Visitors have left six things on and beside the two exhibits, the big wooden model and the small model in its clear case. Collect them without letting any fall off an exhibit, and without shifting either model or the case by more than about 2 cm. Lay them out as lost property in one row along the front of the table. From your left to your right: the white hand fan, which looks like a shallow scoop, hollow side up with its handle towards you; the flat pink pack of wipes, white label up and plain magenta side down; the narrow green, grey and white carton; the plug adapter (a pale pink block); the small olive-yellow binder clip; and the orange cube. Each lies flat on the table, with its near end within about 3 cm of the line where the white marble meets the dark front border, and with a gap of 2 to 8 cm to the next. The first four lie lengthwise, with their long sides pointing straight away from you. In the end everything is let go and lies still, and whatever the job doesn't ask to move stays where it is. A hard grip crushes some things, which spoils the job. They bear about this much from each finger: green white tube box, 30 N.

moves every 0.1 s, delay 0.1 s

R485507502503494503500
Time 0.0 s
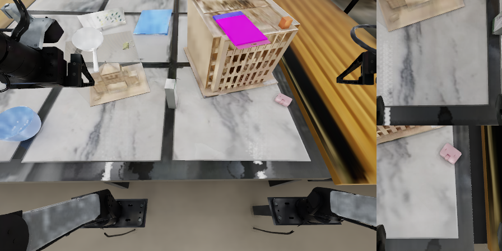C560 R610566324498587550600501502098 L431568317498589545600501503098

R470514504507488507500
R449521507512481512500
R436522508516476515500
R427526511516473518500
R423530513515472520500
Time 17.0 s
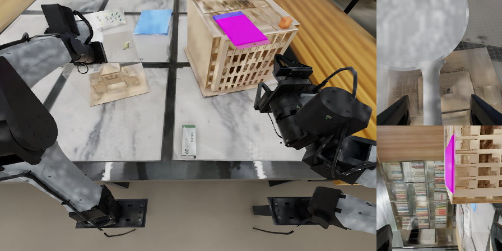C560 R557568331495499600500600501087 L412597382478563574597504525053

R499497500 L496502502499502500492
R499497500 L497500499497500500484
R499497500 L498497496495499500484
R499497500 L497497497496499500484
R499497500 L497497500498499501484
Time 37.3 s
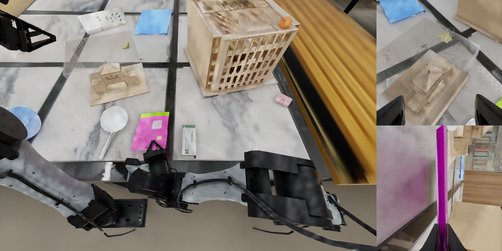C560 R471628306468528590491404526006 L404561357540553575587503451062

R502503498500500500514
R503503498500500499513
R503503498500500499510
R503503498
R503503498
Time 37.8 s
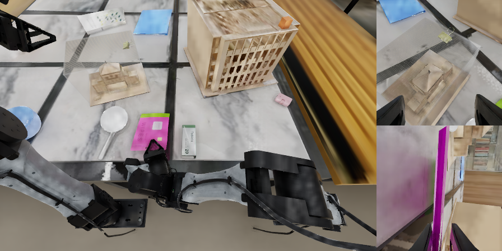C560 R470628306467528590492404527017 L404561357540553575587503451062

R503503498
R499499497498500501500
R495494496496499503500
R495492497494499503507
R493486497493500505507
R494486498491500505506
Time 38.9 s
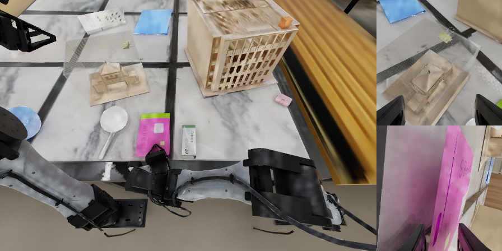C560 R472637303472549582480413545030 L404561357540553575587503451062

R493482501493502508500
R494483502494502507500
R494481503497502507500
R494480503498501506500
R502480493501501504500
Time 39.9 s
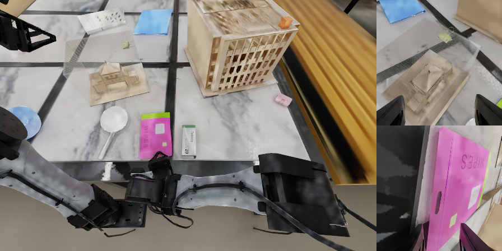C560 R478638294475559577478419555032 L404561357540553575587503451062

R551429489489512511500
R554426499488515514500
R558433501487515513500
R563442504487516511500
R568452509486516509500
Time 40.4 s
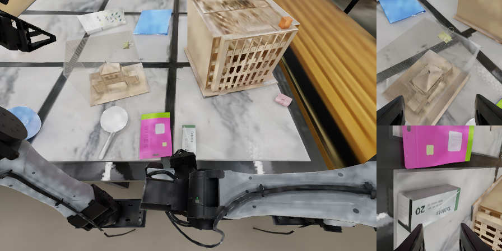C560 R500613290483568571489427568032 L404561357540553575587503451062

R569459512485516509500
R571471521485515507500
R571481526485513505500
R569494532485511504500
R566501534485509504500
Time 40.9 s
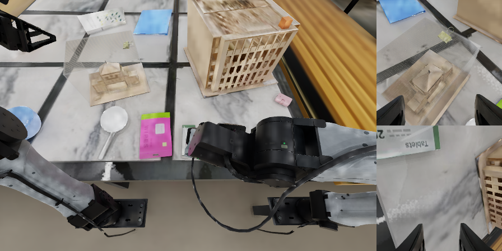C560 R528600301493580560512441580032 L404561357540553575587503451062

R563507536485507503508
R560509536486505503508
R556509540486503504511
R553507544487502504507
R552507543487502504511
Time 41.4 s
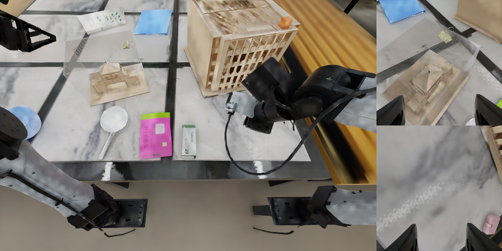C560 R557603322501590545532457585045 L404561357540553575587503451062

R550506543486502504508
R551504543487502505511
R552502545488502506507
R552502546490502506511
R552503547490503506508
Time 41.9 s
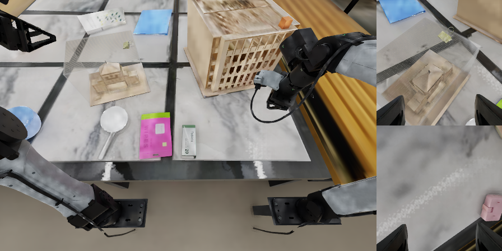C560 R583608343504597525546476585062 L404561357540553575587503451062

R553506545490504506511
R555508544490505505508
R554510539491505505511
R551511537492504504507
R540513529494503503500
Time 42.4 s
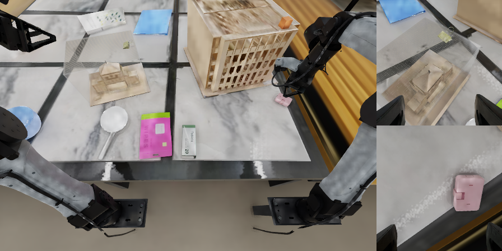C560 R608614362501600507558494581080 L404561357540553575587503451062

R530516524496502502500
R515520513
R505523507
R500514501
R498508494498498502500
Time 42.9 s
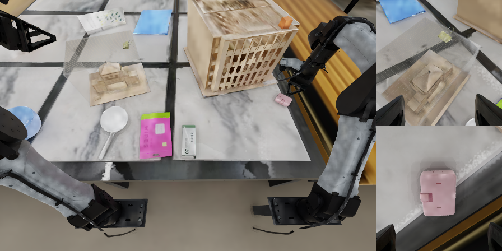C560 R618623370500600502562498579081 L404561357540553575587503451062

R499501495
R499500496
R499500496
R499500496
R499500496
R499499496
R499499496
R499499496
R499499496
R499499496
R499499496
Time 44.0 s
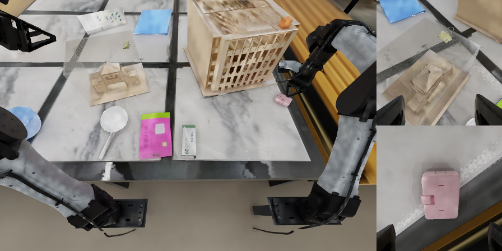C560 R618624369500600501561499579081 L404561357540553575587503451062

R499498498
R500496499
R501496499
R501496499
R504509500499500501500
R506522500
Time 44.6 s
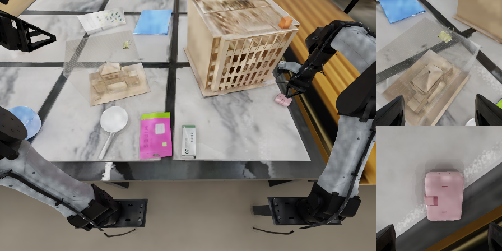C560 R617625369499600500560500580081 L404561357540553575587503451062

R507536500
R505545497497500501500
R502544496496500501500
R499544495496500502500
R499539495496499501500
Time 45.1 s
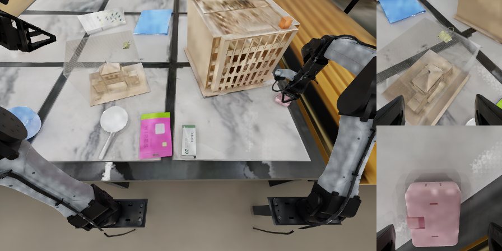C560 R620637371499600502561499579081 L404561357540553575587503451062

R499533494496499501500
R499521495497500501494
R499515495497500501494
R500508496498500500489
R501501497499500499489
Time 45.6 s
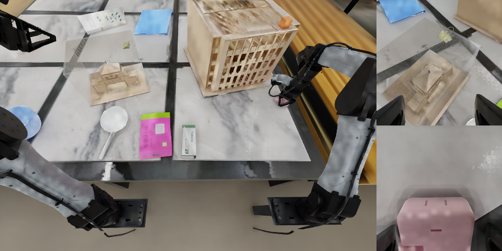C560 R619643370497600502560500580073 L404561357540553575587503451062

R501501498499500499489
R502501498499500499489
R502501499499500499489
R502501499499500499489
R502501499499500498489
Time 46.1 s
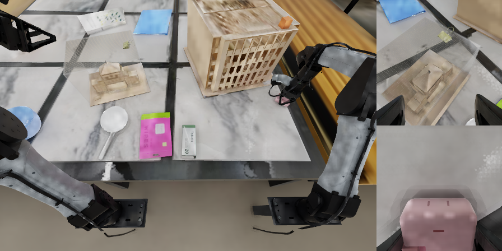C560 R619643370497600501560501580053 L404561357540553575587503451062

R502501499499500498489
R502501499499500499489
R502501499499500499489
R502501499499500498489
R502501499499500498494
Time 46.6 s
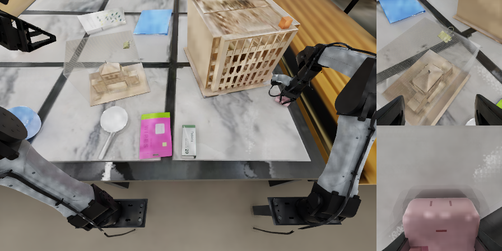C560 R619643370497600501560501580045 L404561357540553575587503451062

R502501499499500498494
R502501499499500498494
R502501499499500498504
R502501499
hold
R502489502501500499500
R502477503
R496462503503501499500
R489451506505502499500
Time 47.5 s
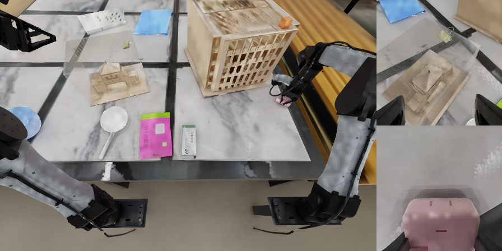C560 R619641369498600499560502580045 L404561357540553575587503451062

R467457490504508499500
R449460479505514499500
R431465466505518500500
R426472463506521500500
R429479458505524500500
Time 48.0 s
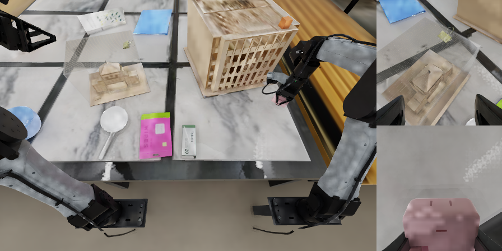C560 R601632357500600498569502572045 L404561357540553575587503451062

R433483456504526501500
R434485455504528501500
R435485456505528501500
R435486456506529501500
R436487456506529501500
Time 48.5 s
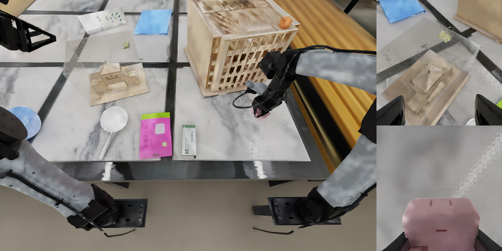C560 R576630339501600498583500555045 L404561357540553575587503451062

R436488455505530501500
R436489455505530502500
R437493454505531502500
R438495453504531502500
R437499456504531503500
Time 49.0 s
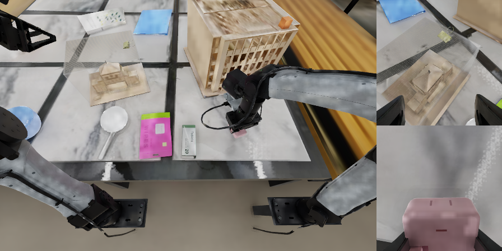C560 R549629318503600501595497531045 L404561357540553575587503451062

R435503459504530504500
R456520471503525503500
R477535481501519501500
R495535490499513499500
R504532492498508497500
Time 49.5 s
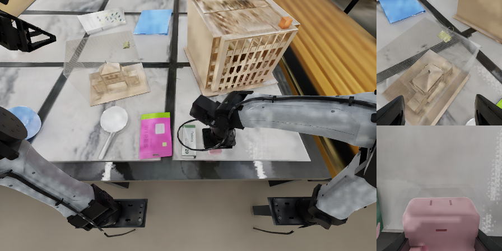C560 R530636304500600504600499507045 L404561357540553575587503451062

R502522496499505499500
R501516497
R501510497
R501507497
R499501498499501501500
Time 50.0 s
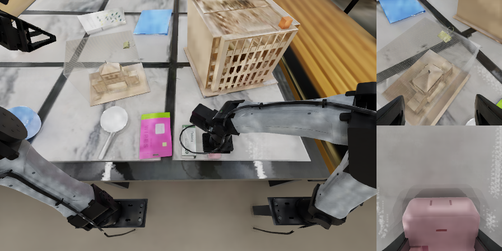C560 R531643303502600503600498502045 L404561357540553575587503451062

R497497500499501503500
R496497499499500503500
R496497498499500503500
R495497498499500503500
R495497498
R496497498
R496497498
R496497498
R496497498
R496497498
R496497498
R497497499
R498497500
R499497500
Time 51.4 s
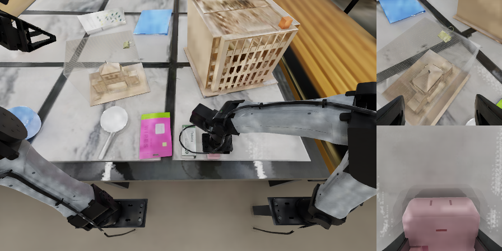C560 R530643303500600502600500502045 L404561357540553575587503451062

R499497500
R499497500
R499497501
R499497501
R499497501
R499497500
R499497501
R499497501
R499497501501500501536
R499498501501500501536
R499498500500500500520
R500497500
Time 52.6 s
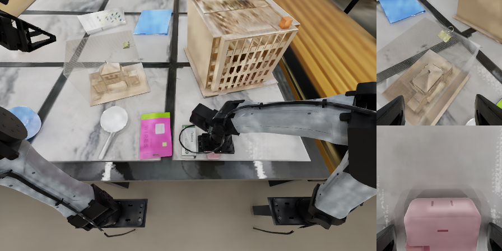C560 R530643303500600502600500502080 L404561357540553575587503451062

R500497500
R499497500
R496482503502500502500 L505507508496497502500
R492467506503500504500 L510515515492494503500
R494450508504500505500 L521521524488489504506
R494439512506500506500 L528524529486485504506
R513432517509500504500 L533525533487480503505
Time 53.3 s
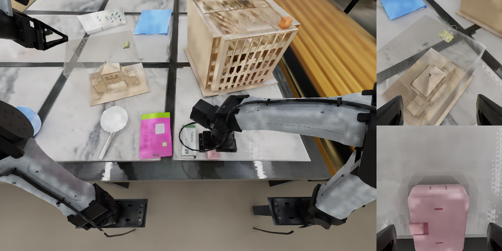C560 R530636303500600502600500502080 L409566364536558573588505452066

R531430522512500503500 L535524536488476503500
R552437524513500501500 L538522534491472501500
R562443524514499499500 L540518533494470500500
R568449521514498497500 L533520528495471499500
R572454518513497495500 L525518525498473498500
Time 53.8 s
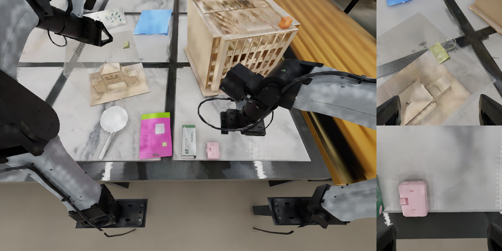C560 R546610309495599513600506499080 L430576382520566573595505470069

R571451519514496496500 L508518522499479499500
R570446520516496497500 L495523520497484499500
R566445517516495498500 L488522513496489500500
R563442514516494499500 L490515507497493501500
R563442510516493497500 L493501503500496501500
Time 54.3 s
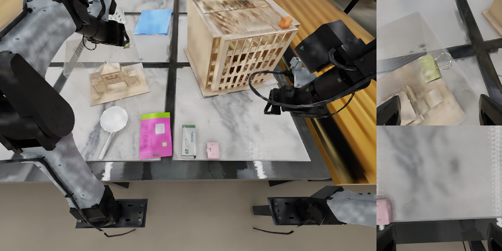C560 R578588317496594532600506496080 L437585390509568573599502486069

R563443507516492496500 L495494502502497501500
R561449510513491496500 L495494502502497501500
R558456513510491495500 L495495502501497501500
R545465513508490496500 L495495501501497501500
R534473512506490497500 L495495501501497501500
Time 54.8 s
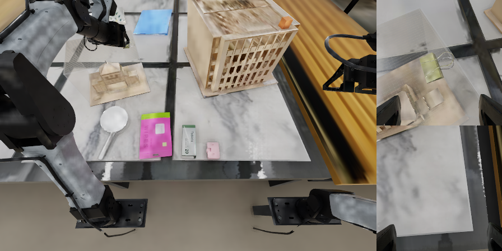C560 R606568322501587549600502495080 L437585390509568573599502486069

R517483507504490499500 L495495501501497501500
R505490505502492500500 L495495501501497501500
R496499502500494500500 L495495501501497501500
R496505502498497501500 L495495501501497501500
R497505502 L495495501501497501500
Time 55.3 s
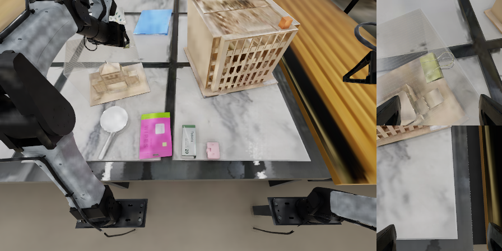C560 R611564323498586551600501502080 L437585390508568573599502486069

R497505502 L496495501
R498505501 L498495501
R498505501 L498495501
R498505502 L499495501
R498505502 L499495501
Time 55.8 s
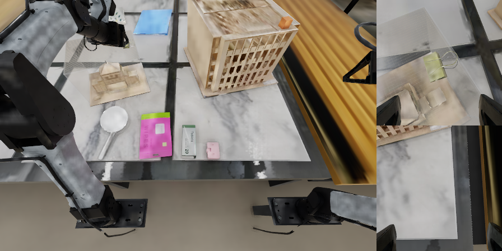C560 R611564323498586551600501502080 L436585390507568573599503488069

R498505501 L499495501
R498505501 L499495501
R498505501 L499495501
R498505501 L499495501
R498505501 L499495501
R498505501 L500496501
R499505501 L500498500
R499504501
hold
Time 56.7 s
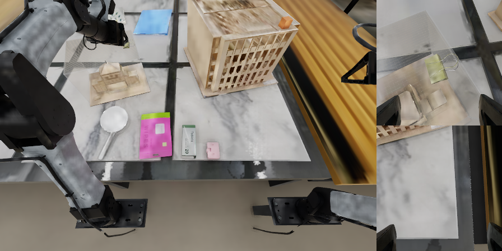C560 R611565324498586550600502502080 L436584390506567574599503489069

hold
hold
L501508504500498500500
L502516508500497500500
L503525514501494500500
L504537516499493499500
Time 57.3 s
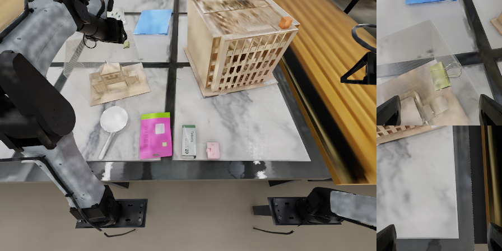C560 R611566324497587550600502502080 L435581394503561579600505492069

L507548517496493499500
L506551516496492498500
L504544513496493499500
L503539509496494499500
L502532506496495499500
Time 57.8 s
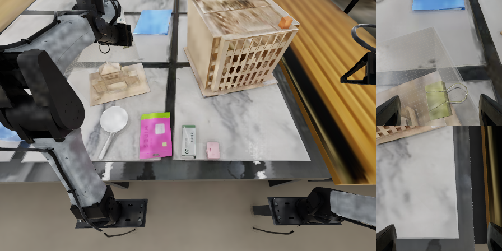C560 R611566324497587550600502502080 L437589401498559581600504500069

L502528503496496500500
L499520503497498500500
L496512504498500500500
L493511506
L492509509498503500500
